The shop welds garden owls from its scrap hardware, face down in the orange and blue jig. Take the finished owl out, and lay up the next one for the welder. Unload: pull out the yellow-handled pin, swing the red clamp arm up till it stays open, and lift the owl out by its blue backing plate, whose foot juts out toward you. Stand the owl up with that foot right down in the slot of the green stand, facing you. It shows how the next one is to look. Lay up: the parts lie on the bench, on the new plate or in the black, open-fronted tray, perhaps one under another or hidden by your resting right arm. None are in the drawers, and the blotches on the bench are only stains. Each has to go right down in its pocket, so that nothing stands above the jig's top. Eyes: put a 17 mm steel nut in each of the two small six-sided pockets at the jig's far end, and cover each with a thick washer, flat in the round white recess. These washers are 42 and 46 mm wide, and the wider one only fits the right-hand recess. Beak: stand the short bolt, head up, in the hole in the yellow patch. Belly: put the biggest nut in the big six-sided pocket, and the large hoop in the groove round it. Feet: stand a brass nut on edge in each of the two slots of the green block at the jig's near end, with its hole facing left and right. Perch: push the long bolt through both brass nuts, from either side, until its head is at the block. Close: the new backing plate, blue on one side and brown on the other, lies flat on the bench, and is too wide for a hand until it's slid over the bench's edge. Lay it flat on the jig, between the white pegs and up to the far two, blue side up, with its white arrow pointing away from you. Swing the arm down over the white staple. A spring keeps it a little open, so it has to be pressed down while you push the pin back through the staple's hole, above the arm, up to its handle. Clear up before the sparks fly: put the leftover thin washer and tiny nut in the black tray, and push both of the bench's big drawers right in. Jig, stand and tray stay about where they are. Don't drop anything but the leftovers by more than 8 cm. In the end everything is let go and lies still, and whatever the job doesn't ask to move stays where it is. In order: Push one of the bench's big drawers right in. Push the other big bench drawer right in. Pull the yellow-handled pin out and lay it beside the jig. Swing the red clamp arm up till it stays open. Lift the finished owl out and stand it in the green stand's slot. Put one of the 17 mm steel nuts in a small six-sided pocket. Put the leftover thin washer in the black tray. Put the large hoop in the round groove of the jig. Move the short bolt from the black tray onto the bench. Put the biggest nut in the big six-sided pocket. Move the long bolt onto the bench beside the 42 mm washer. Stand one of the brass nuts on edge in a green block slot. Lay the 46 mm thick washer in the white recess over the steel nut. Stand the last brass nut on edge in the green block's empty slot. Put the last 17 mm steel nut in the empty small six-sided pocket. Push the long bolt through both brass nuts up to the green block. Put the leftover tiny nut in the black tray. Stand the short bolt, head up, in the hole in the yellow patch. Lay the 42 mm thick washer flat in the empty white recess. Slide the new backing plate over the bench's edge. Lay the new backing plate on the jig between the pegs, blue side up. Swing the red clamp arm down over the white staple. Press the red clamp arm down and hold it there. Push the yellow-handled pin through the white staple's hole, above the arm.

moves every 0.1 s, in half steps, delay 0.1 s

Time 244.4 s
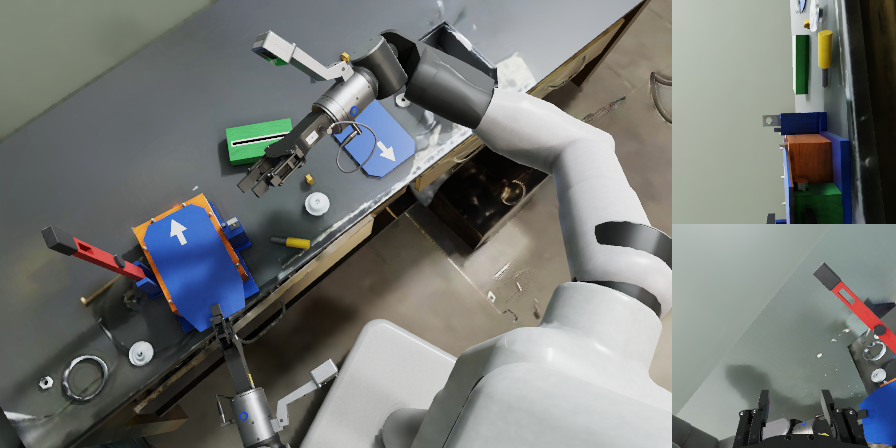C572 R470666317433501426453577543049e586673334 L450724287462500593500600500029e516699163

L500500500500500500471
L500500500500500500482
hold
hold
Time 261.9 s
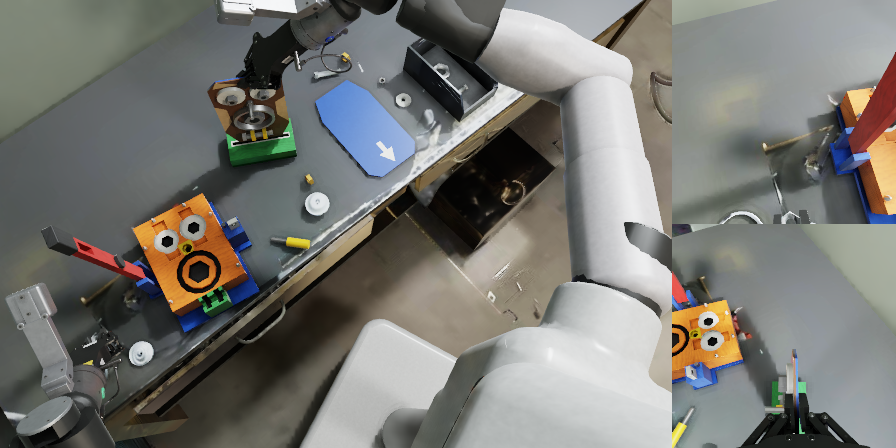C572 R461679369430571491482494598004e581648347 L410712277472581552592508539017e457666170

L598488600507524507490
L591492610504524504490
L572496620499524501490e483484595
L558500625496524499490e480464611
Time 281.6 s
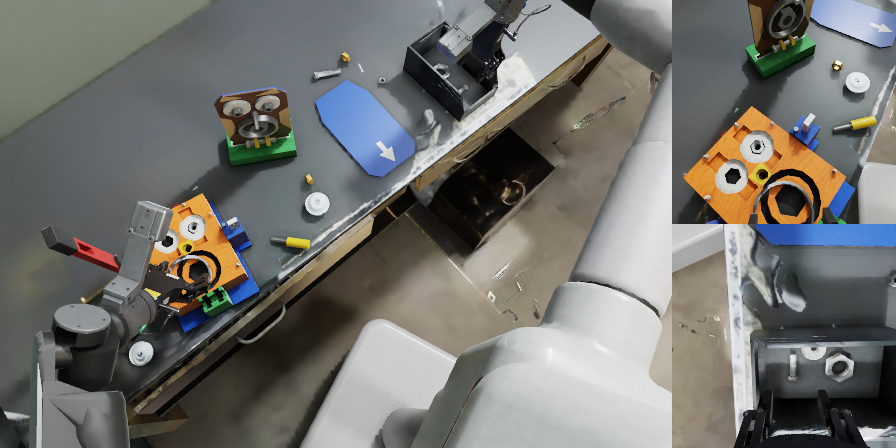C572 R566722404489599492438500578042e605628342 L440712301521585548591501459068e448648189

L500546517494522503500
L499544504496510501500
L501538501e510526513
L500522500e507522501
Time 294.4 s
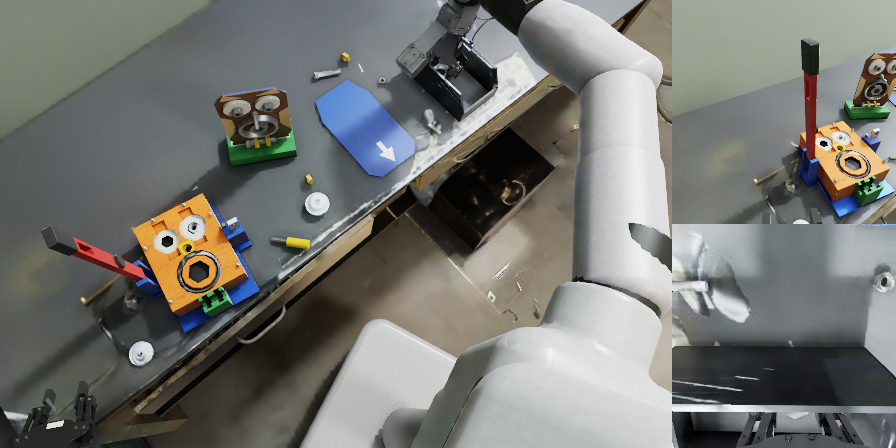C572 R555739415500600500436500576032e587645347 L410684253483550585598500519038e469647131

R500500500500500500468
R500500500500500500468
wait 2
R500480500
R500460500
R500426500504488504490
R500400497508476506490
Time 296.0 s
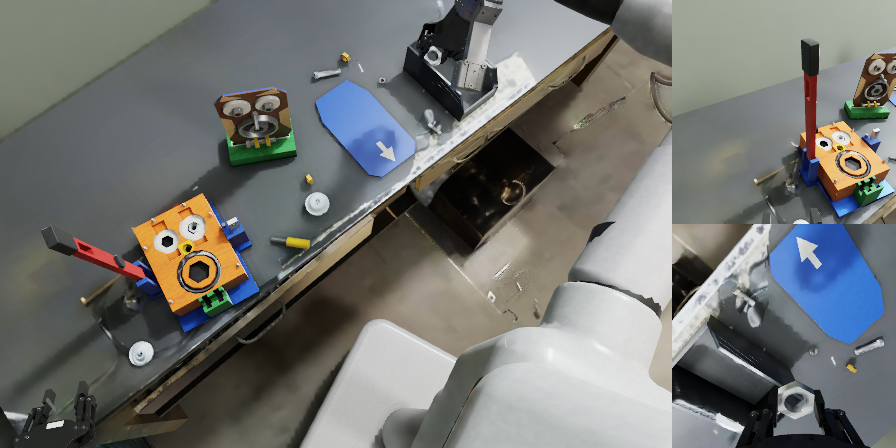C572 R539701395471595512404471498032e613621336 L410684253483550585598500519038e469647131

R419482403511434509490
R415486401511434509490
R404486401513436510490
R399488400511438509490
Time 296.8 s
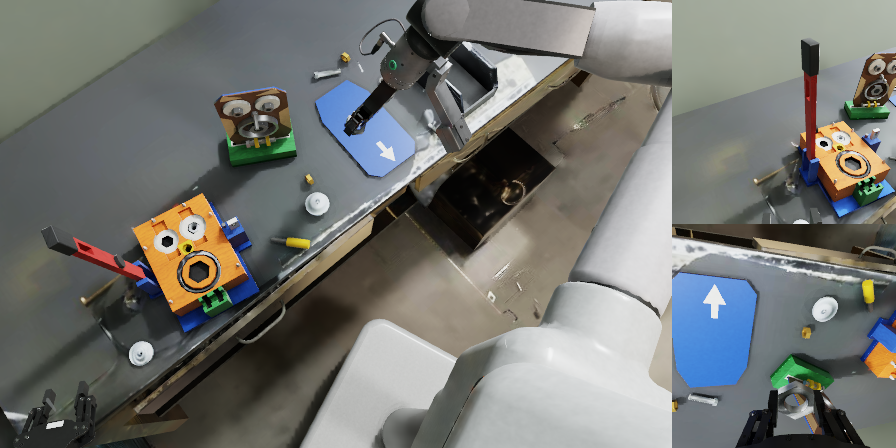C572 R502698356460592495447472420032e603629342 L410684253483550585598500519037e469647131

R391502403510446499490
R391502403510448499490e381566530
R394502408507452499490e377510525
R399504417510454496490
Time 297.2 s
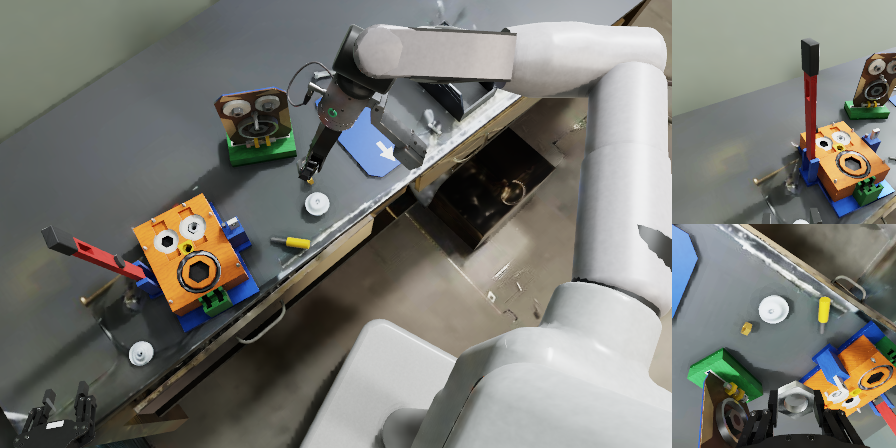C572 R482701336466593486479478405032e581638348 L410684253483550585598500519037e469647131

R396502422516452493490
R391502419517450492490
R392508421517452489490
R395514424517454486490
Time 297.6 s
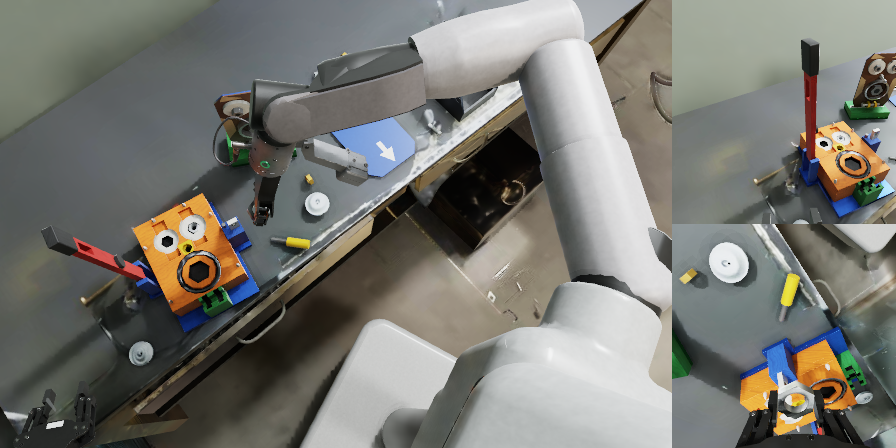C572 R462704319477596485512487402032e552628346 L410684253483550585598500519037e469647131

R405522431519456485490
R413528440520460483490
R428536450519466485490
R438540457517470486490
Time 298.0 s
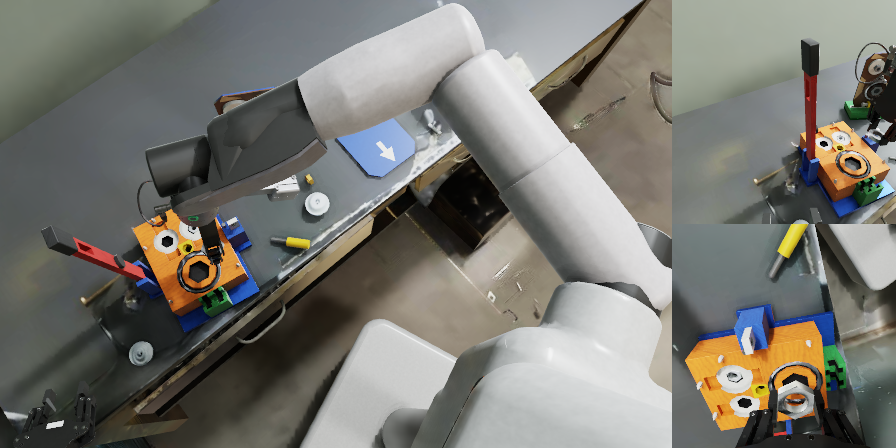C572 R445709306492599492539496408032e523619330 L410684253483550585598500519037e469647131

R461548471514478486490e418492401
R478554486511482489490e442504420
R489548503510490496490
R496542501
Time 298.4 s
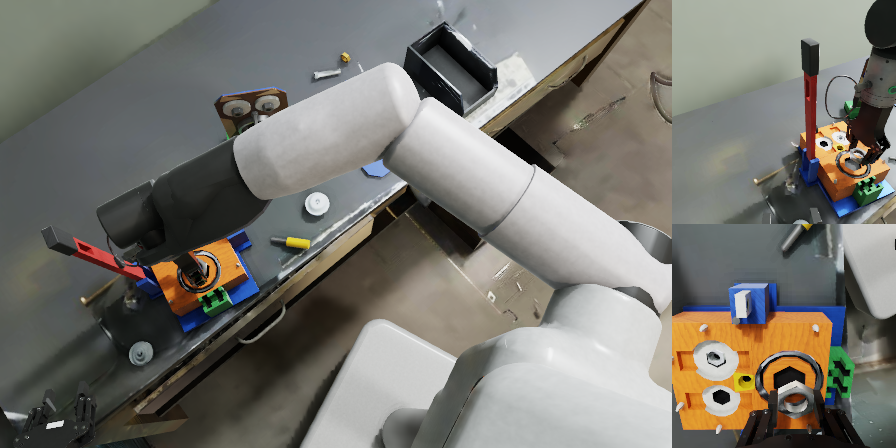C572 R439719302500600499550499414032e510619316 L410684253483550585598500519037e469647131

R501526499
R499510499
hold
hold
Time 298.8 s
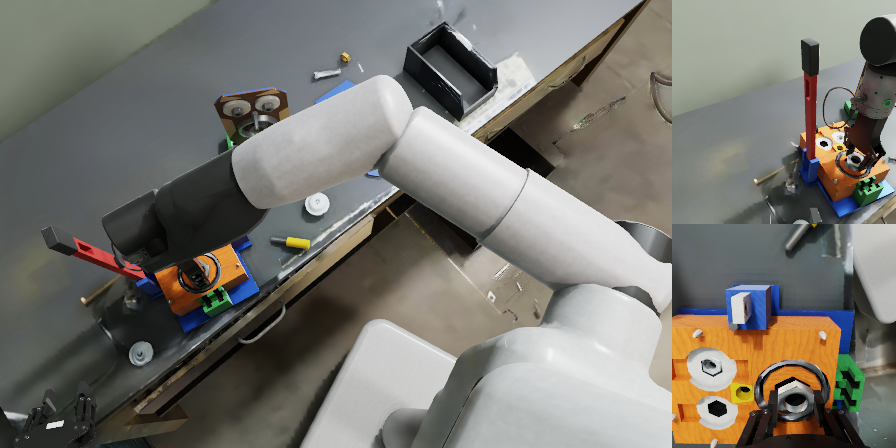C572 R440722303500600499550500414032e509622314 L410684253483550585598500519037e469647131

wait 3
R497502503
R497504503
R499506501
R500508500
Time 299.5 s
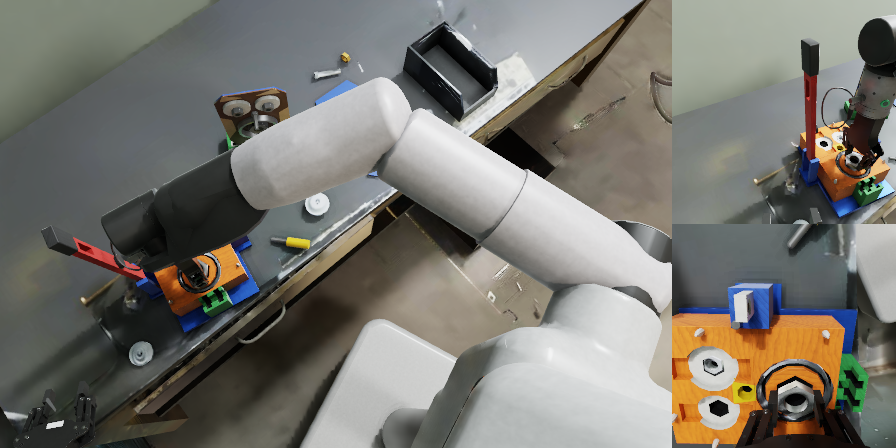C572 R439723303500600499550500414032e509622314 L410684253483550585598500519037e469647131

R500508500
R500506500
hold
hold
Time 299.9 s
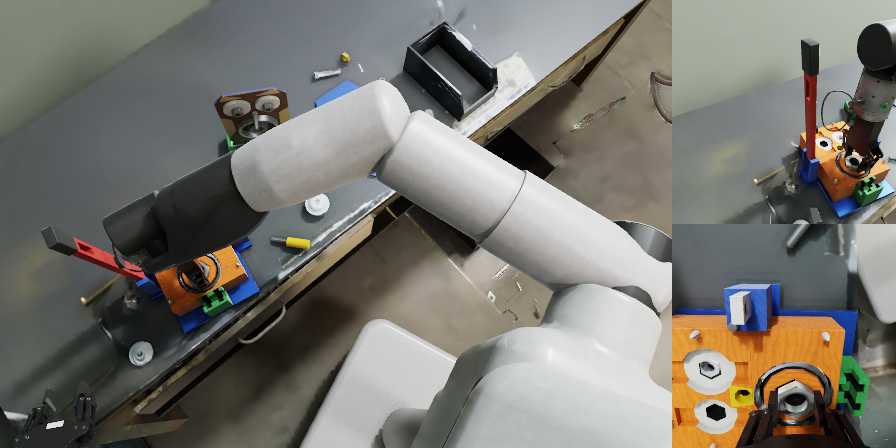C572 R439724303500600499550499414032e508623314 L410684253483550585598500519037e469647131

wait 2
R499500501500502500514
R500500500500502500510
R500498500500500500507
hold
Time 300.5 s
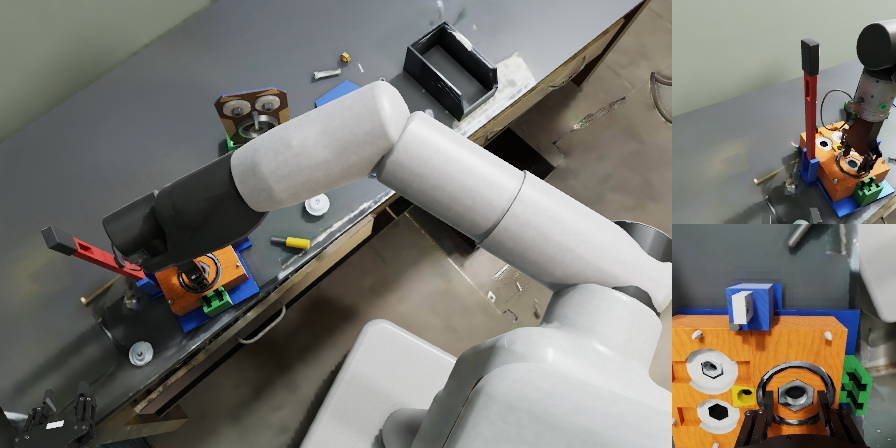C572 R439724303500600499550500413041e508623314 L410684253483550585598500519037e469647131

hold
hold
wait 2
R500480500
R500462500
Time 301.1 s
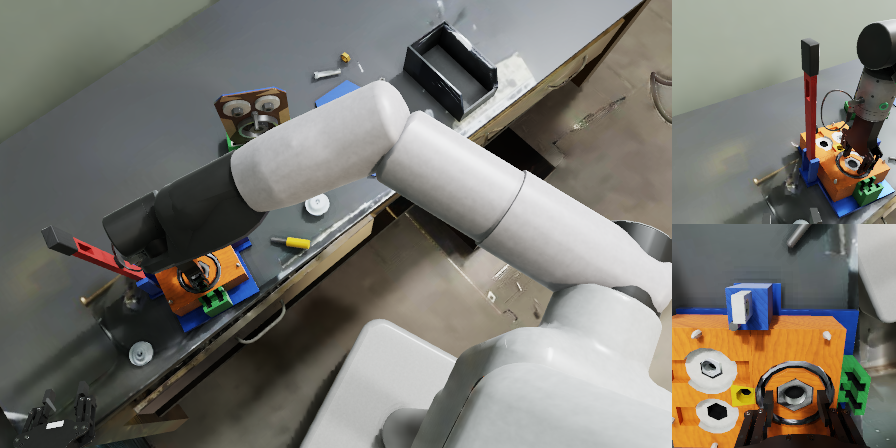C572 R439723302500600499550499413041e510622315 L410684253483550585598500519037e469647131

R497448517486512505500
R495446530472524511500
R494444545460536516500
R494446548452540519500
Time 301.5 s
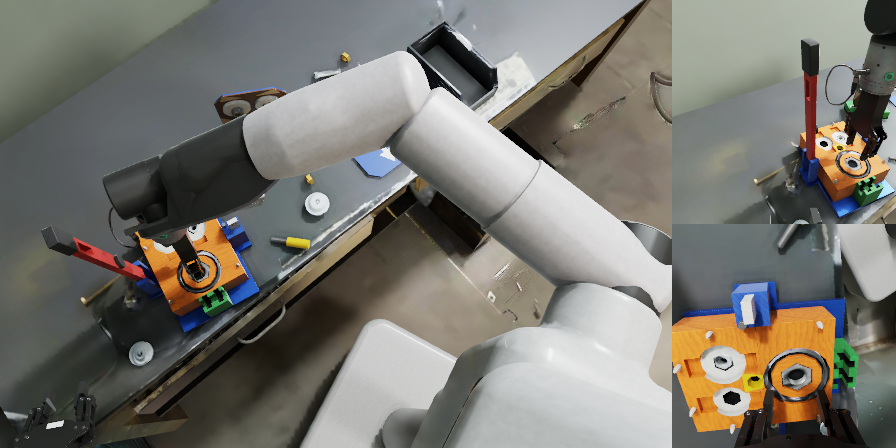C572 R439712306493598482537486408041e517619323 L410684253483550585598500519037e469647131

R495446552449540522500e578498577
R499446548449540522500e580504567
R502444554452540522500
R499442554449540525500
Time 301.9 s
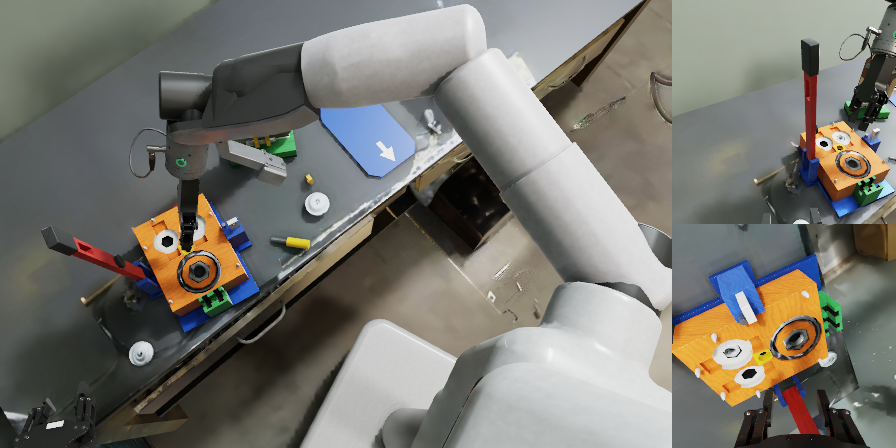C572 R437700315468582453516455412041e532620338 L410684253483550585598500519037e469647131

R505444554449540525500
R508442557450540523500
R509442561450540523500
R512442564452540525500
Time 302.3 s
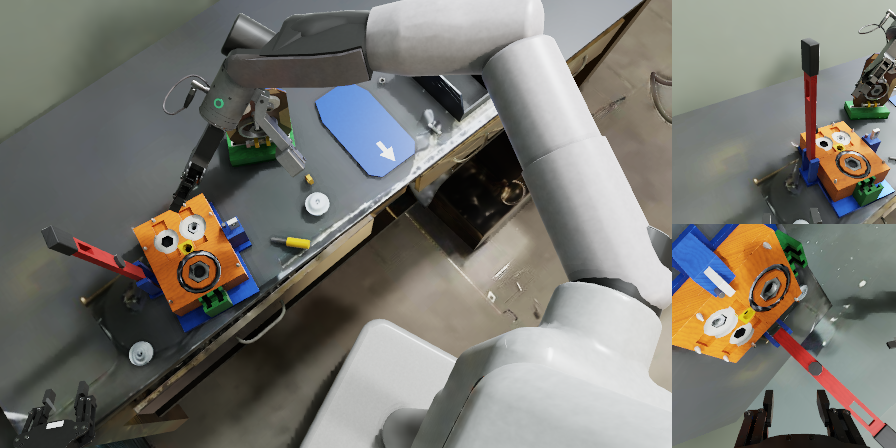C572 R437687326439552440505427432041e550626346 L410684253483550585598500519037e469647131

R518446570452540525500
R519446574450540523500
R523450578450540523500
R525452579452540522500e569536502
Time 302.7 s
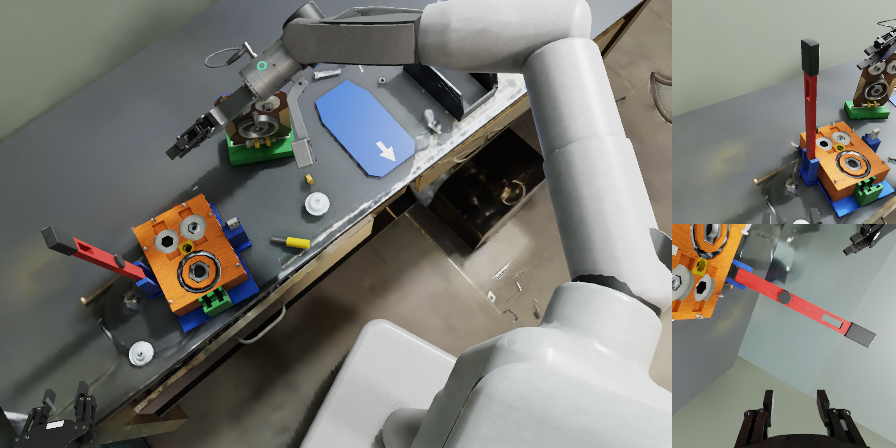C572 R440673341416517449505408461041e565632350 L410684253483550585598500519037e469647131

R527458585452540522500e564534499
R527462588450542521500
R527474591450542518500
R529478589452540519500
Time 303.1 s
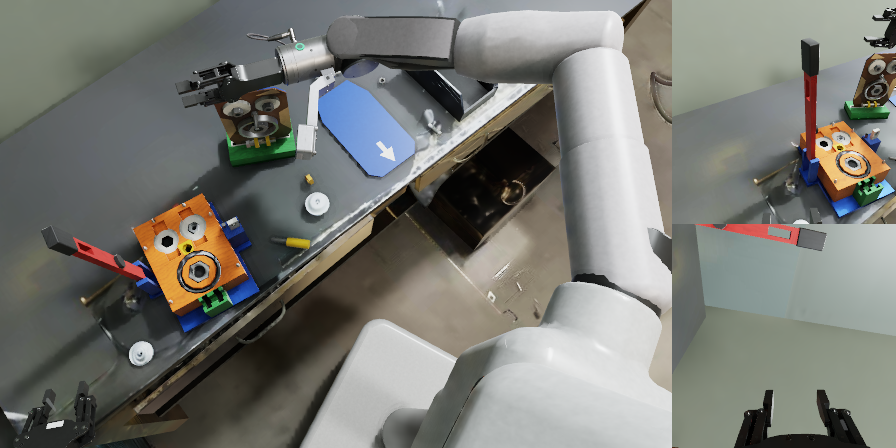C572 R445663359404488476514401494041e575637350 L410684253483550585598500519037e469647131

R530488591450540518500
R531496592452540516500
R534508592452540516500
R534516592449540516500e516528493
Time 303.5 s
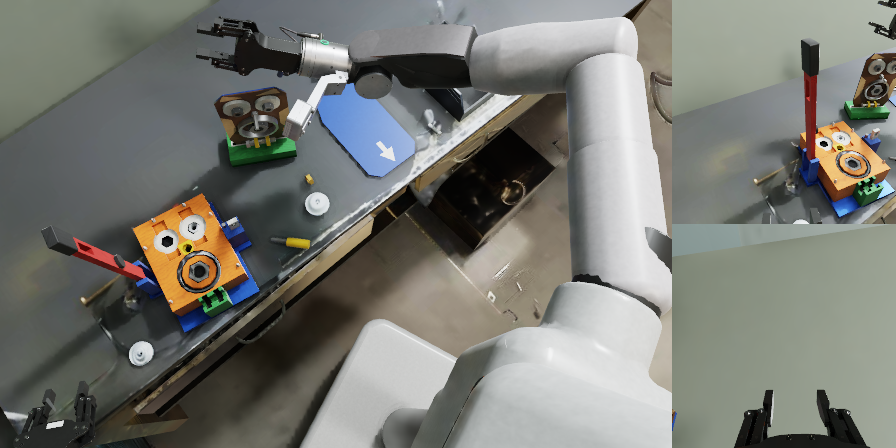C572 R451660380405472513531408523041e580640349 L410684253483550585598500519037e469647131

R539532588449540514500e513530493
R544544588449540514500
R550556583450540512500
R551560576450540512500
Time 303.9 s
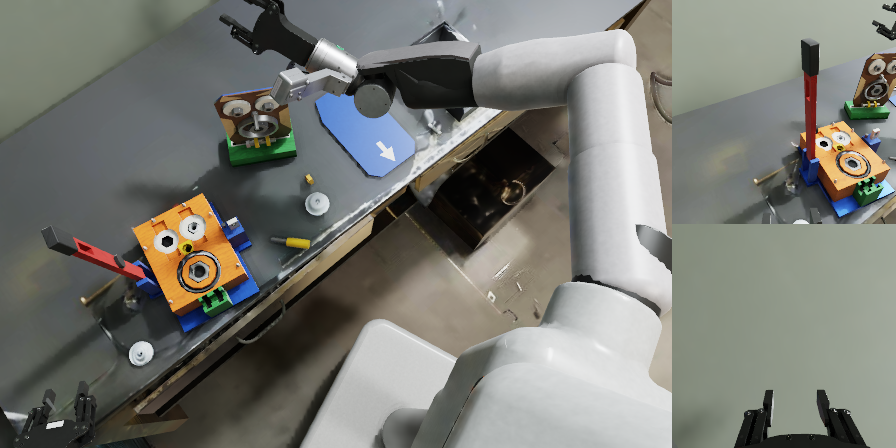C572 R461668400419474552551425543041e582644348 L410684253483550585598500519037e469647131

R554570567449540511500
R557576561449540511500
R559584549449538511500e503530492
R560590539449538511500e503534492
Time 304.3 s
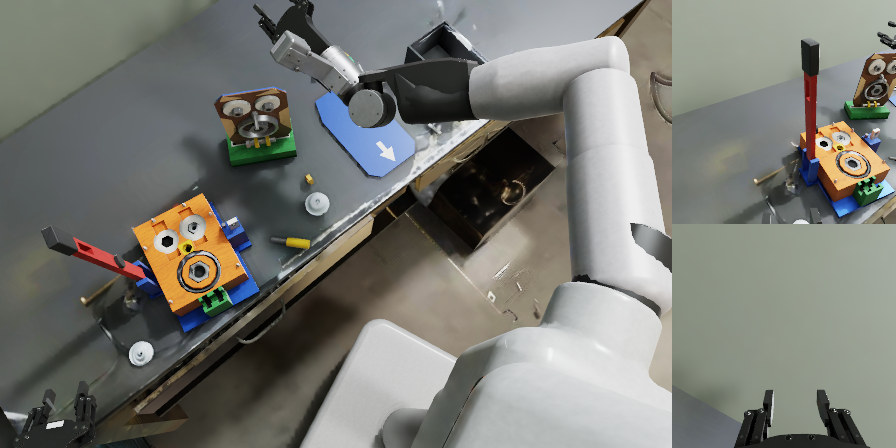C572 R473682414440494580571448549041e581648347 L410684253483550585598500519037e469647131

R563602528445540509500
R562604518446538508500
R557596501446536508500
R555596491446536508500
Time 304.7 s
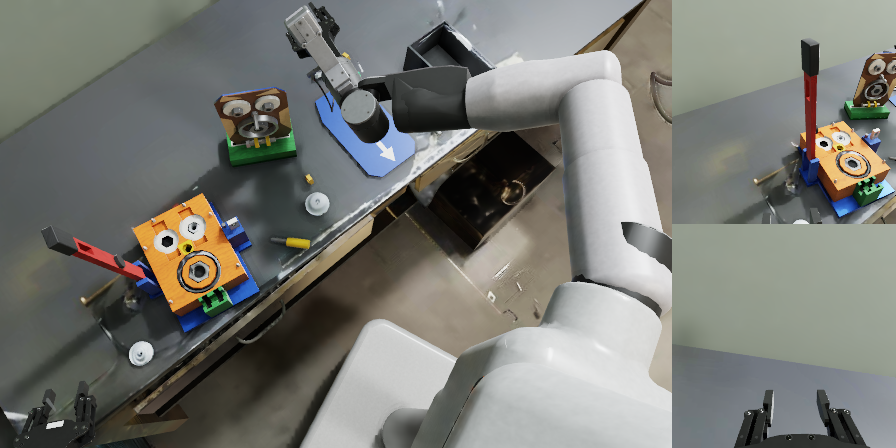C572 R487704418465527590587473541041e581652346 L410684253483550585598500519037e469647131

R544588476445532509500
R540588467443530511500e504522493
R527566465452524508500e506520492
R520558461456520507500
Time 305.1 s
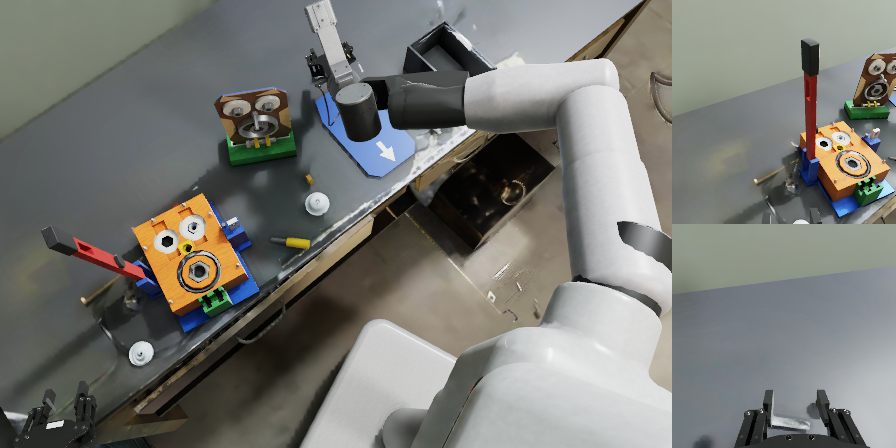C572 R495722412481559578596493528041e581654345 L410684253483550585598500519037e469647131

R512538472470514507500
R509522483482508504500
R506512492490504501500
R503502500
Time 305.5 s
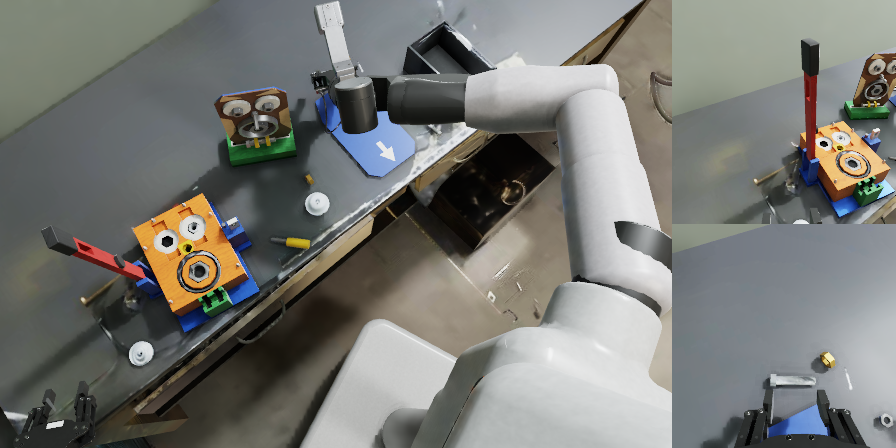C572 R497727407484571569597500523041e582655345 L410684253483550585598500519037e469647131

hold
hold
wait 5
R499508507500490500523
R497514514500478500523
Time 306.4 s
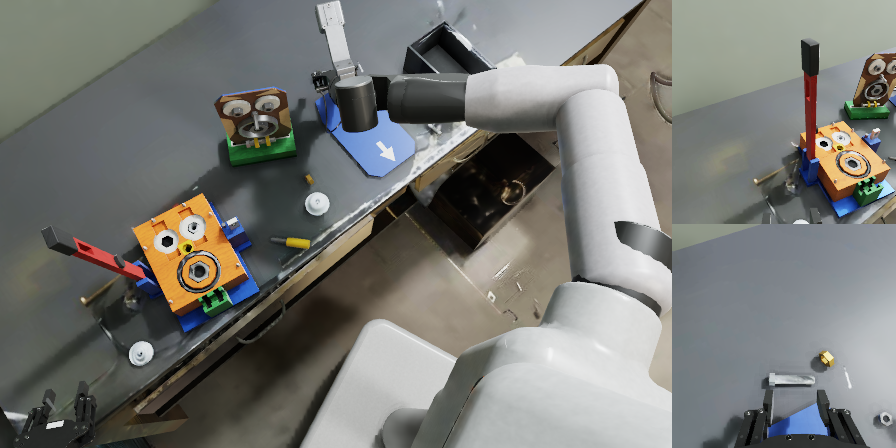C572 R496728407482571568597501525048e583655345 L410684253483550585598500519037e469647131

R503518523500472500515
R504520524501468499500
R507522524501472499500
R504524521500476497500
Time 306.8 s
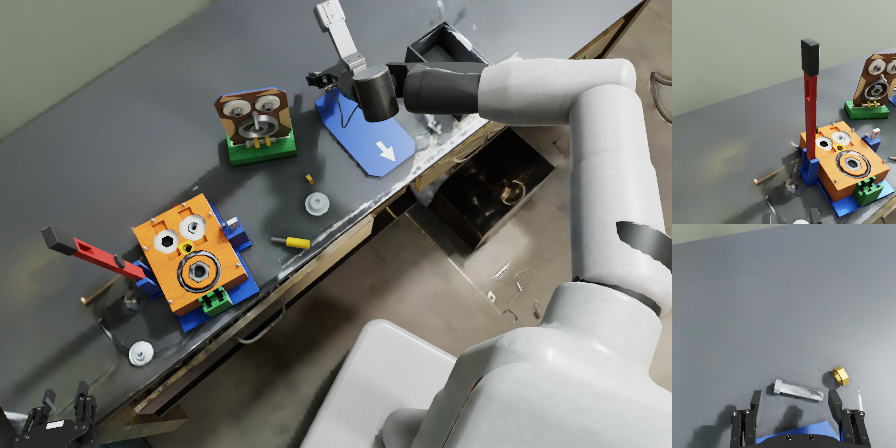C572 R495731412467570563589501546063e586653345 L410684253483550585598500519037e469647131

R500526520500486497500
R497526520
R489524514
R487522513
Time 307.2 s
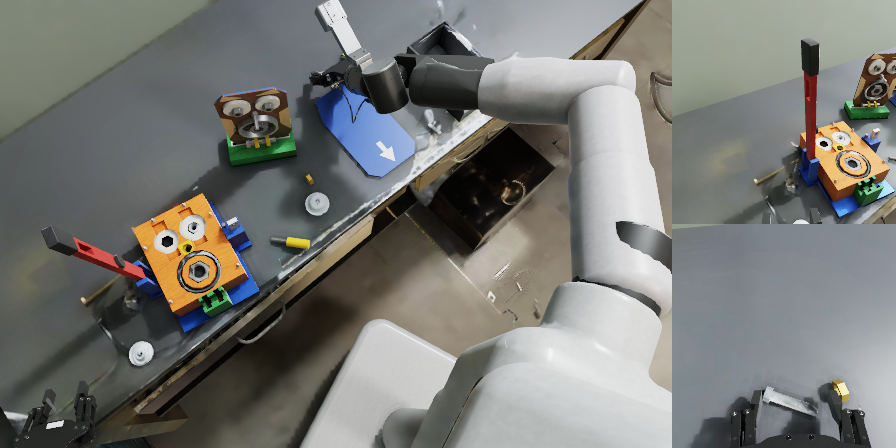C572 R495736416464571561586500551063e585654345 L410684253483550585598500519037e469647131

R491512506
R497506500
R496500499
R496500499
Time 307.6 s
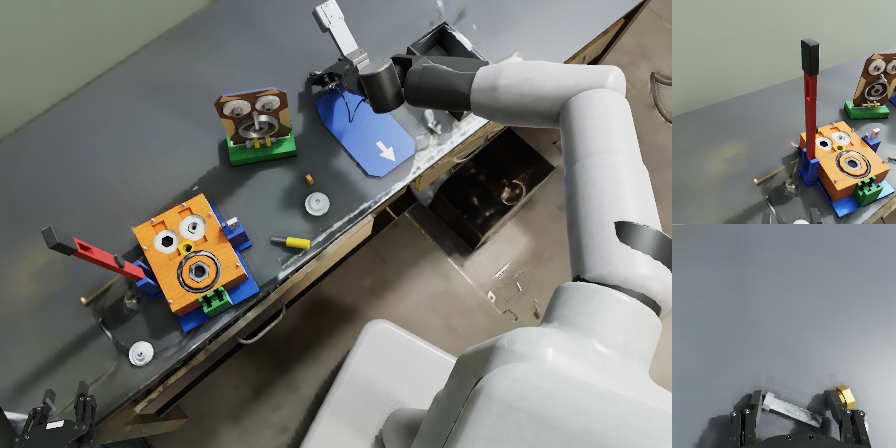C572 R494738417464571561586500551063e583655344 L410684253483550585598500519037e469647131

R496500499
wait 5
R500500500500498500460
R500500500500500500460
R504500501500500500460
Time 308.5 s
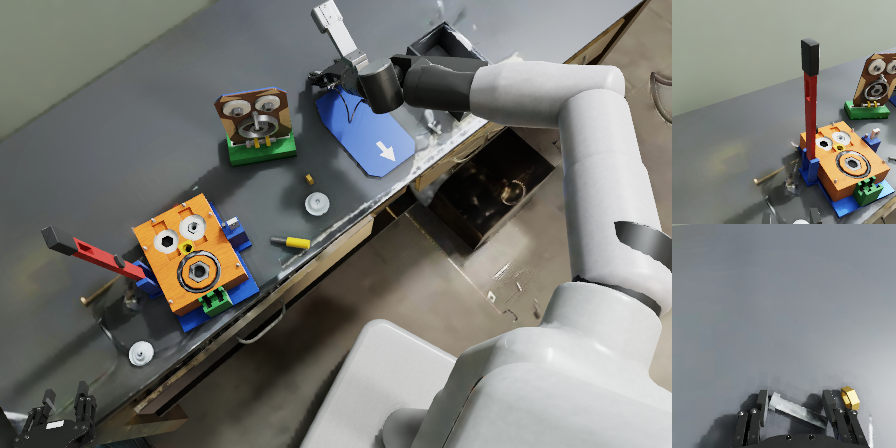C572 R493738416463571560586500552033e583655344 L410684253483550585598500519037e469647131

R503500500500500500467
R503502500500500500478
R503504497500500500487
R501504499500500500487
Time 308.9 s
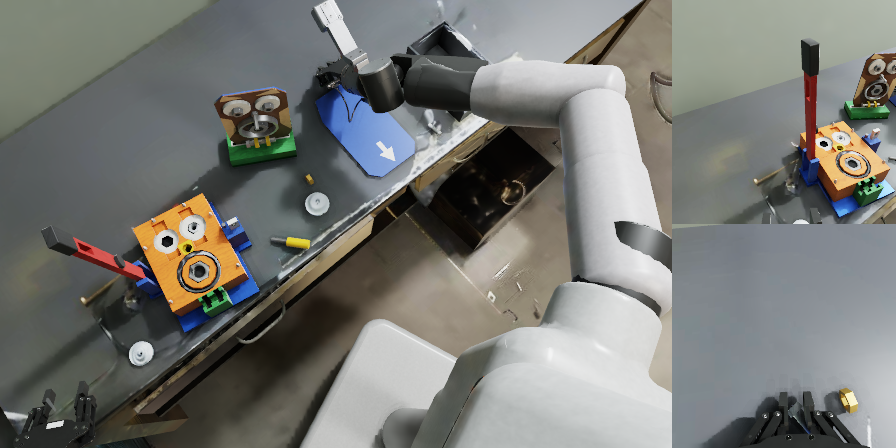C572 R493737417463570561586500552014e583655345 L410684253483550585598500519037e469647131

R501504499499500499487
R501502499
hold
R501484499
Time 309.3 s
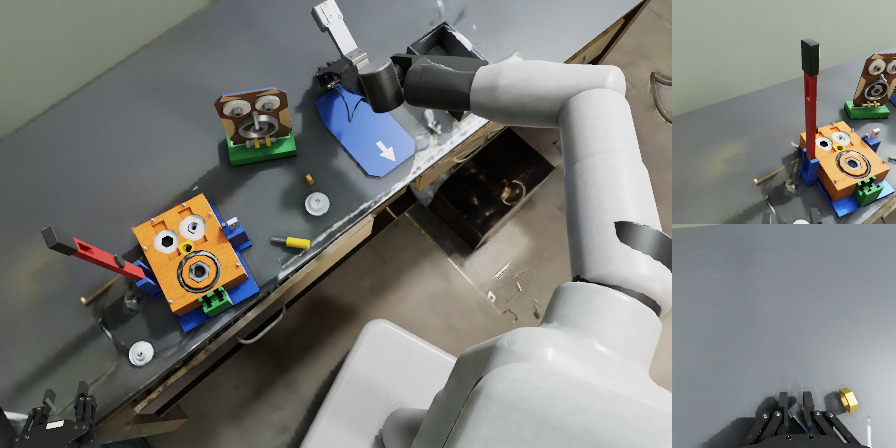C572 R493737417463571561586500552014e584654345 L410684253483550585598500519037e469647131

R501464499
R499436493500488503490
R496414487500476506490
R498414463500466506490
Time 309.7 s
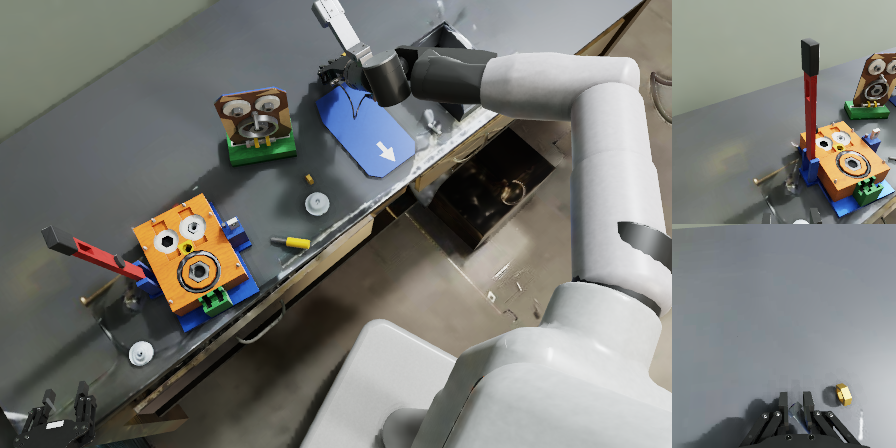C572 R495729413459572555581501559013e589648345 L410684253483550585598500519037e469647131

R496418439501462507490
R491434408501460504490
R486444388503460503490
R473454372503462503490
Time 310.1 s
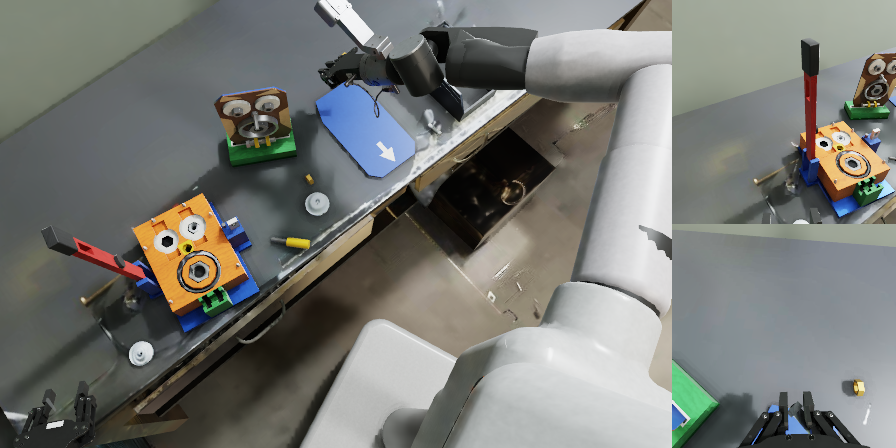C572 R493716396443571542561503579013e599637344 L410684253483550585598500519037e469647131

R469460371503466503490
R461468368503470503490
R453472369503474503490
R448476369503476503490
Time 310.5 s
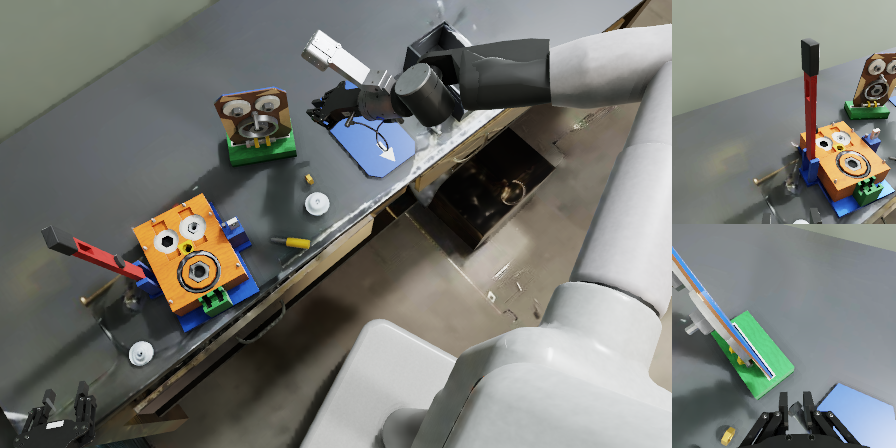C572 R487711370436570530544501590013e602633343 L410684253483550585598500519037e469647131

R442476369503476503490
R437478369504478504490
R432480370504480504490
R428484369503480503490e450598501
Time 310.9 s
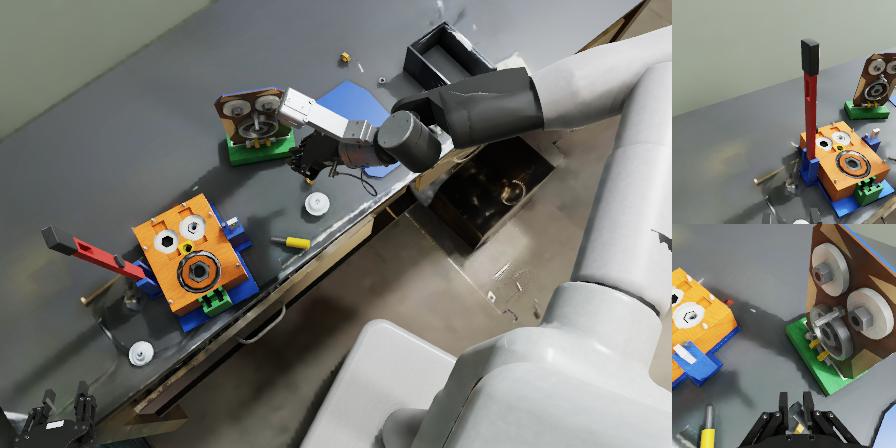C572 R476710345432570523531498595013e596642344 L410684253483550585598500519037e469647131

R425482372501480504490e441616491
R427494370499484504490
R421496373501484504490
R412490376501484504490
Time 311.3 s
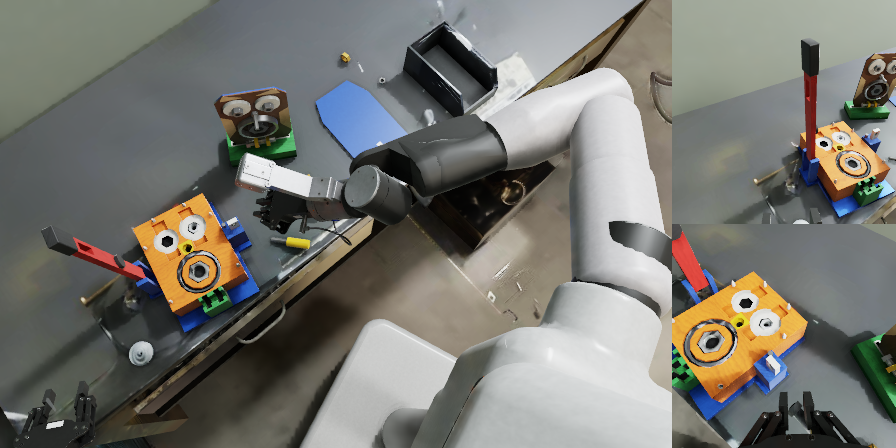C572 R462709320430570517519495598013e582661341 L410684253483550585598500519037e469647131

R411492383501486504490
R404492387501486504490e388580442
R401498390501486501490e388568434
R395500396500486503490
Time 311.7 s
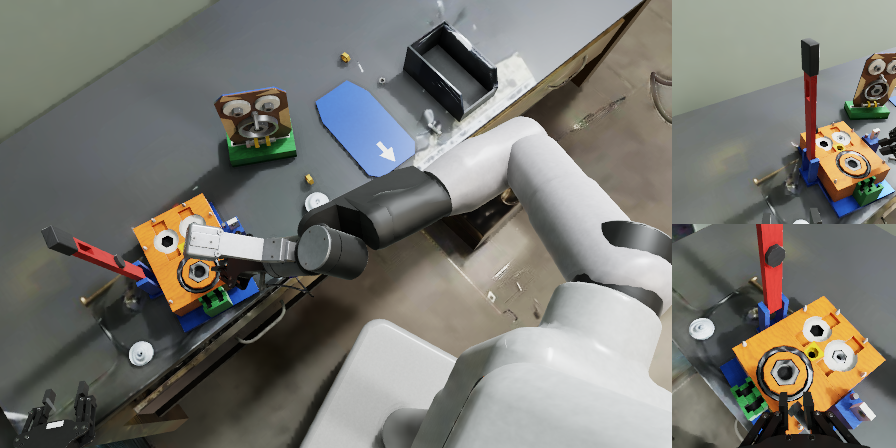C572 R445711298429570511509493599013e560675332 L410684253483550585598500519037e469647131

R392502404500486503490
R385506417500486503490
R379510428500486500490
R376516453500486500490
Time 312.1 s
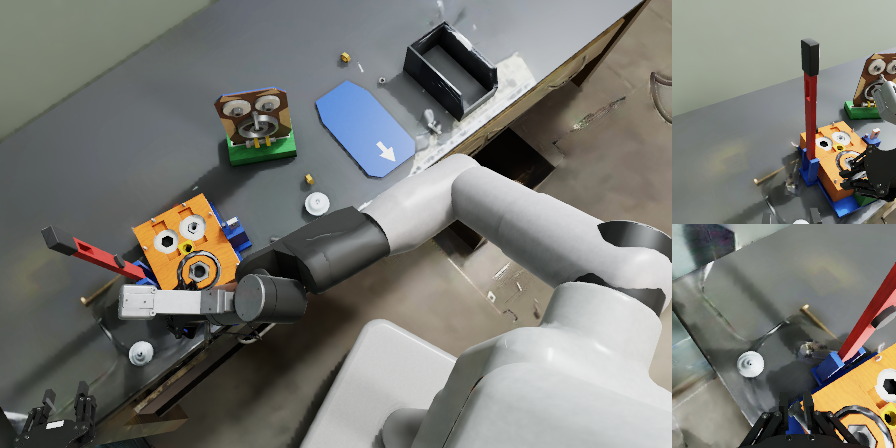C572 R424715280429570504499493600013e539678320 L410684253483550585598500519037e469647131

R373516473499486501490e410464454
R385524509497486500490e425458467
R399530526494486500490
R426532544496490501490
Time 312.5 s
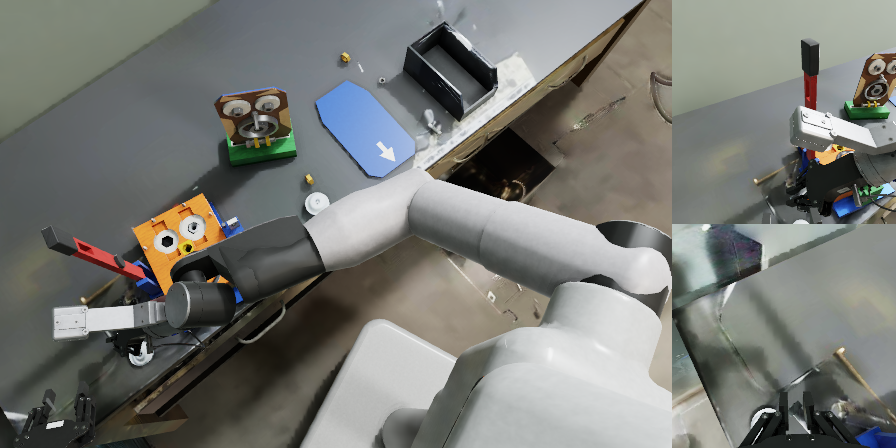C572 R402722278430571492486497599013e524672313 L410684253483550585598500519037e469647131

R449530542497492500490
R473542529
R484550515499498501490
R496548501
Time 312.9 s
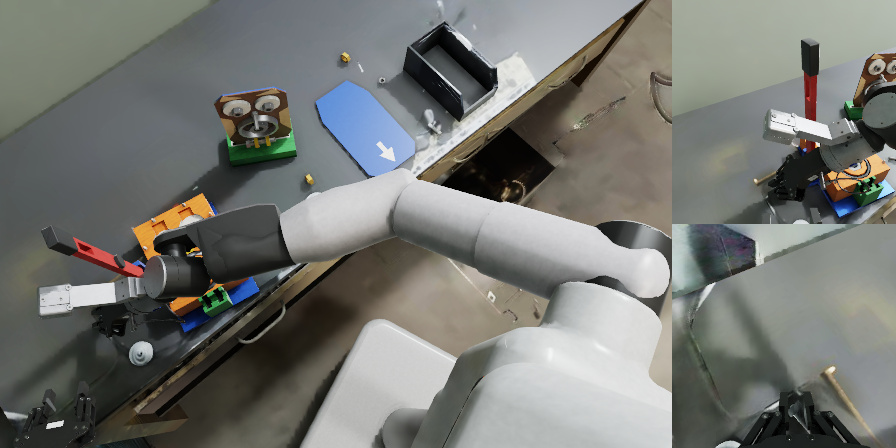C572 R395731283430571487482500598013e518667310 L410684253483550585598500519037e469647131

R499538501
R496514499
R496500499
hold
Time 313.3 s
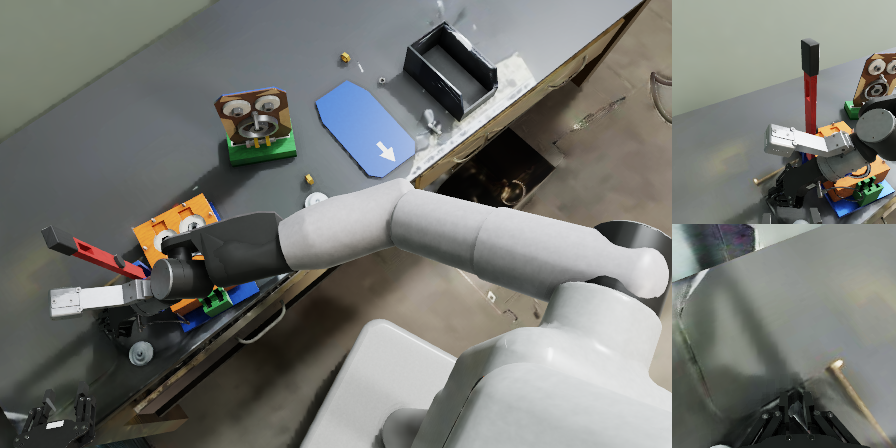C572 R395736283430571487482500598013e517668308 L410684253483550585598500519037e469647131

hold
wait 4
R497498500500500500520 L499500499500500500526
R497498500500500500520 L500500500500500500526
R497498500500500500516 L500500500500500500518
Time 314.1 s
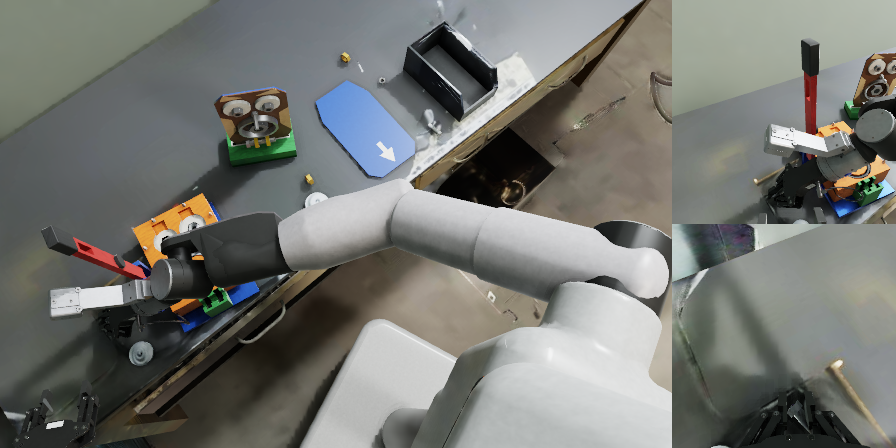C572 R395737283431571488482500598028e517668307 L410684253483550585598500519059e469647131

R497494500
R497494500
R497494500
R499496501
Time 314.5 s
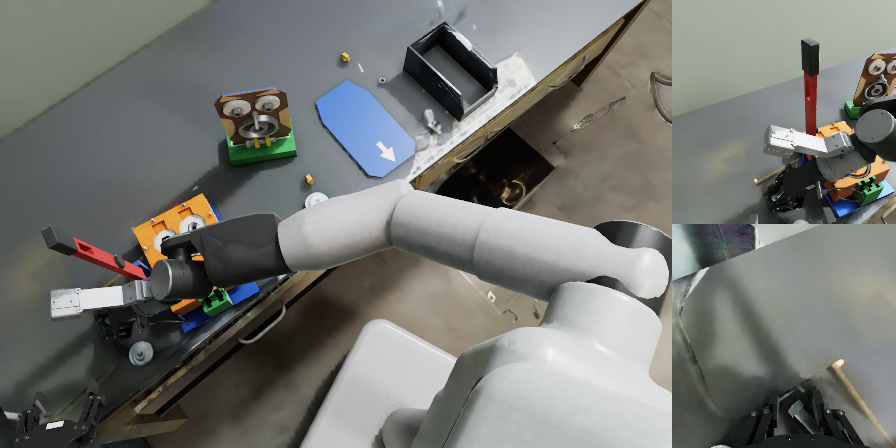C572 R395737283431571487482500598031e517668307 L410684253483550585598500519063e469647131

hold
hold
R499484501
R500470500
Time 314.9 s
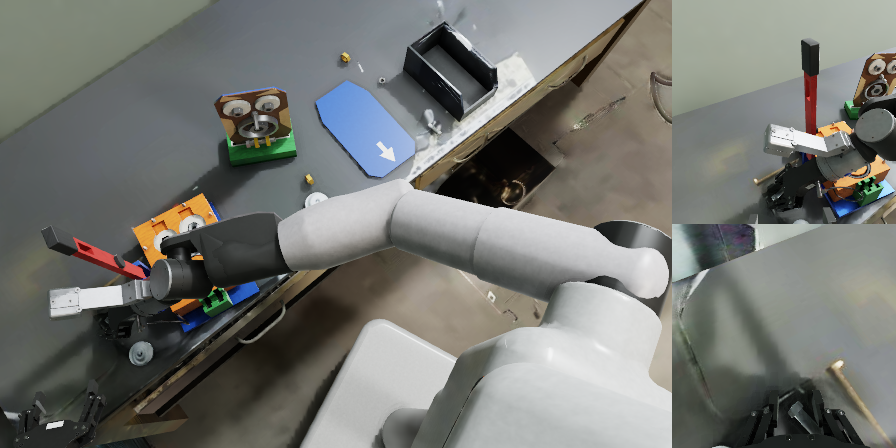C572 R395736283431571487482500598031e517668308 L410684253483550585598500519063e469647131

R500442497
R503424494501502501500
R513410479503506506500
R527408462503508506500
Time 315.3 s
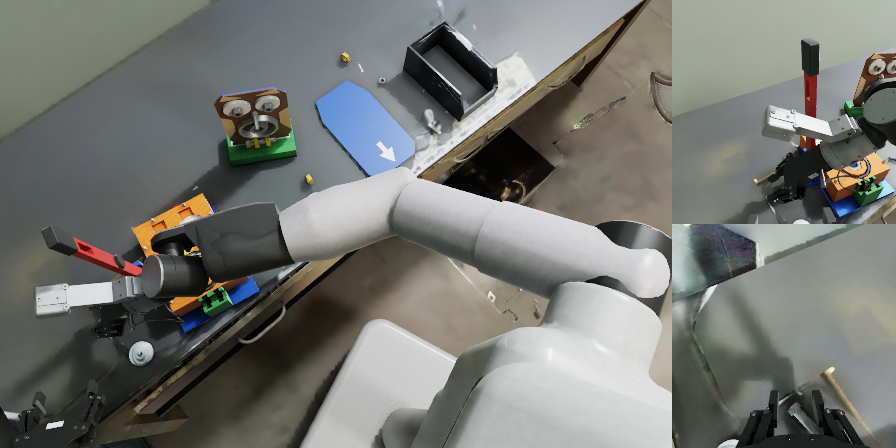C572 R396722282430571491485498599031e520668312 L410684253483550585598500519063e469647131

R551416455500510503500
R567420463499512501500
R584436483497512500500
R592448503496512499500
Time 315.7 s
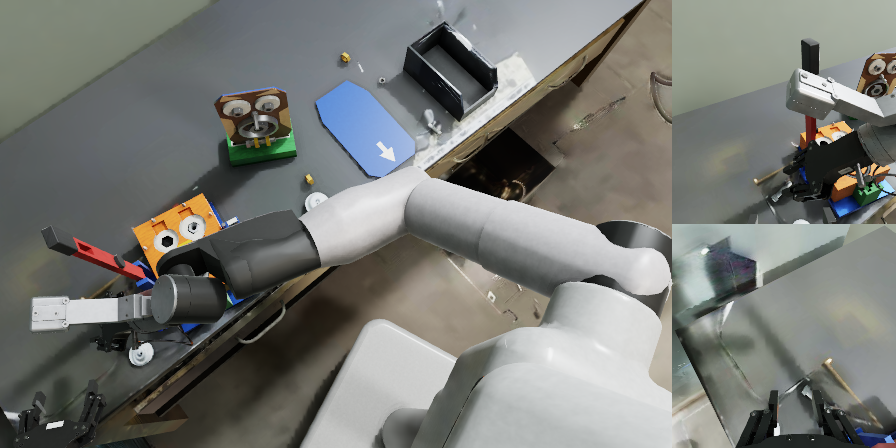C572 R409705276429570498494497600031e527673314 L410684253483550585598500519063e469648132

R601468529494514497500 L497518511497496500500
R607480549494514497500 L495534524496490499500
R608500571494514494500 L501564544490482496500
R604508583494514494500 L504584558487476493500
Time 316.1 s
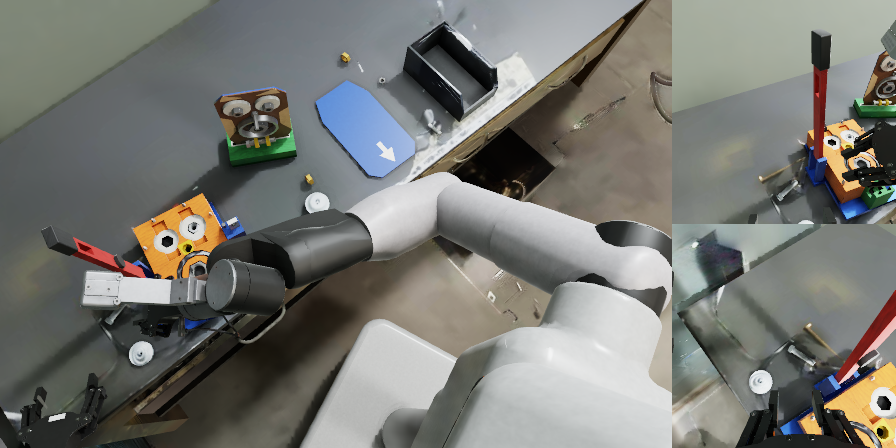C572 R430700286431572503504500600031e542680320 L408691257475554581596501529063e468653136

R598516595494514494500e602484571 L508594571486474489500
R595520600494514494500e607464578 L506598572485472490500
R591524610499514493500 L506596572486472491500e499594599
R586528609497514491500 L508596571487474490500e510592608
